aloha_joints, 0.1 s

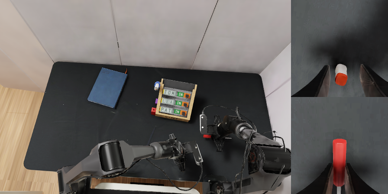R joints -1 97 -37 3 33 -93, 239 -301 32, 1 5 -100, 100 -2 1, 13. L joints -72 127 -82 1 34 0, 149 -139 31, 8 -26 -96, -95 -31 0, 38. Camera -15 18 1012, 41 2 -91, 5 -100 1
[-1.259, 2.209, -1.430, 0.017, 0.597, 0.001, 0.38, -0.025, 1.694, -0.647, 0.053, 0.580, -1.617, 0.13]

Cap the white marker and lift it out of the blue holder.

[-1.252, 2.224, -1.429, 0.022, 0.592, -0.006, 0.38, -0.028, 1.703, -0.652, 0.053, 0.586, -1.617, 0.00]
